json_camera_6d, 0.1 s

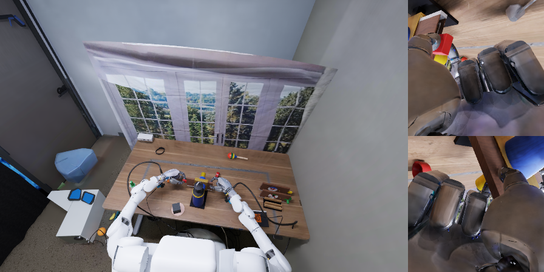R 46 356 1272, -77 31 55, -20 70 -68, 10, tips -40 -159 223, -38 -176 223, -17 -148 123, 4 -150 118, 19 -160 112. L -148 341 1312, 61 64 47, 20 -70 69, 9, tips -63 150 220, -64 168 221, -34 144 124, -13 145 122, 3 152 113. Camera 1280, 4 -69 -72
{"right": {"position": [0.046, 0.356, 1.272], "rotation": [0.602, 0.640, 0.477, -0.204, 0.701, -0.683], "gripper": 0.010, "thumb": [-0.040, -0.159, 0.223], "index": [-0.038, -0.176, 0.223], "middle": [-0.017, -0.148, 0.123], "ring": [0.004, -0.150, 0.118], "little": [0.019, -0.160, 0.112]}, "left": {"position": [-0.148, 0.341, 1.312], "rotation": [-0.768, 0.322, 0.553, 0.200, -0.699, 0.686], "gripper": 0.009, "thumb": [-0.063, 0.150, 0.220], "index": [-0.064, 0.168, 0.221], "middle": [-0.034, 0.144, 0.124], "ring": [-0.013, 0.145, 0.122], "little": [0.003, 0.152, 0.113]}}

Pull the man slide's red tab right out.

{"right": {"position": [0.045, 0.356, 1.272], "rotation": [0.602, 0.640, 0.477, -0.205, 0.702, -0.682], "gripper": 0.000, "thumb": [-0.040, -0.159, 0.223], "index": [-0.038, -0.176, 0.223], "middle": [-0.017, -0.148, 0.123], "ring": [0.004, -0.150, 0.118], "little": [0.019, -0.160, 0.112]}, "left": {"position": [-0.161, 0.339, 1.314], "rotation": [-0.770, 0.322, 0.551, 0.199, -0.699, 0.687], "gripper": 0.000, "thumb": [-0.063, 0.150, 0.220], "index": [-0.064, 0.168, 0.221], "middle": [-0.034, 0.144, 0.124], "ring": [-0.013, 0.145, 0.122], "little": [0.003, 0.152, 0.113]}}
